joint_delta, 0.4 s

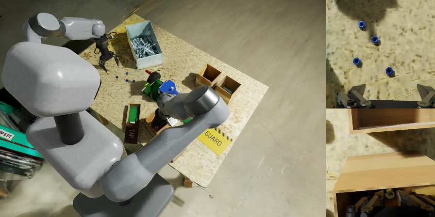R joints 56 73 -120 107 -81 25 13, 361 -24 16, -6 24 -97, -98 17 10, 22. L joints 124 42 -46 -64 -47 -23 57, 492 453 62, -4 -27 -96, -99 13 0, 88. Camera -47 -406 1143, 41 33 -85, 63 -77 0

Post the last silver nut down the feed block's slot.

R501501501500500501501478 L500500500500500500500501
